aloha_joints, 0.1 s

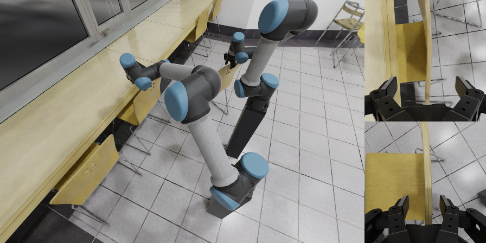R joints -238 -95 147 -160 -96 61, 293 -562 92, 8 -32 -95, -86 47 -23, 47. L joints -206 -47 70 -131 -103 69, 774 7 151, 19 -34 -92, -97 9 -23, 85. Camera 171 672 887, 24 -55 -80, -92 -40 0
[-3.597, -0.827, 1.215, -2.291, -1.791, 1.209, 1.00, -4.150, -1.654, 2.563, -2.799, -1.675, 1.072, 0.55]

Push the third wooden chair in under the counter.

[-3.597, -0.827, 1.215, -2.291, -1.791, 1.209, 1.00, -4.206, -1.651, 2.559, -2.806, -1.637, 1.009, 0.55]
